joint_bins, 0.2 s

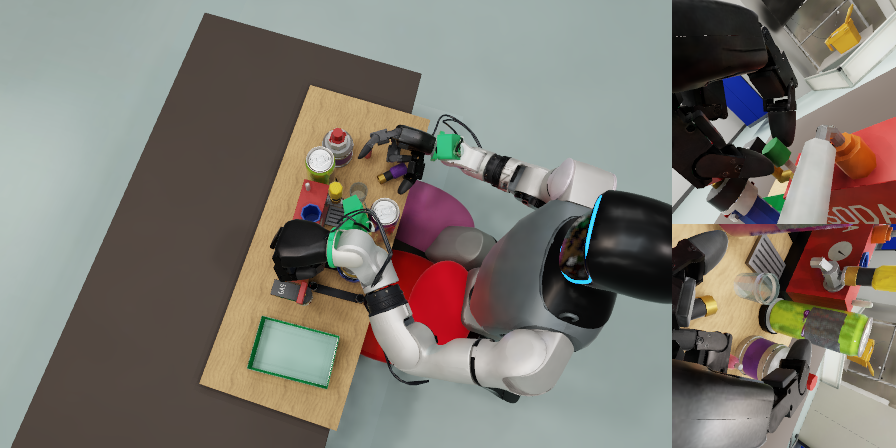R joints -1 -15 -5 29 -1 -29 7, 307 -142 110, 35 89 -28, 88 -22 43, 94, tips -7 29 134, -10 139 127, -42 41 60. L joints -49 18 -47 18 86 40 -52, 393 103 173, 11 49 -86, -97 23 0, 16, tips 5 -73 128, 3 -96 123, -42 -41 59. Camera 259 236 1110, 9 -24 -97, -93 -36 0

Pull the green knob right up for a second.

128 128 128 128 128 128 128 248 128 128 128 128 128 128 128 128 128 128 129 129 128 127 127 128 0 128 128 128 128 128 128 128 128 128
